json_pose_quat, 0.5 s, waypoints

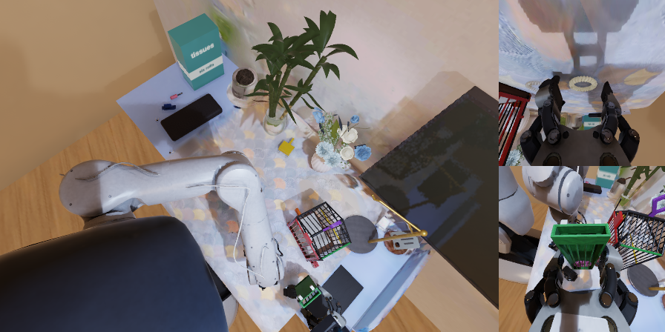R 353 -164 213, -17 94 -30, 96 23 16, 68. L 280 28 15, 8 30 -95, -97 26 0, 72. Camera 230 -11 1020, 15 33 -93, 91 -41 0
{"right": {"position": [0.353, -0.164, 0.213], "rotation": [0.421, -0.461, -0.660, -0.418], "gripper": 0.068}, "left": {"position": [0.280, 0.028, 0.015], "rotation": [0.123, -0.602, 0.783, 0.096], "gripper": 0.072}}

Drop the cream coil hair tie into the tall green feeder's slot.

{"right": {"position": [0.352, -0.163, 0.213], "gripper": 0.052}, "left": {"position": [0.281, 0.029, 0.013], "rotation": [0.125, -0.601, 0.784, 0.095], "gripper": 0.034}}
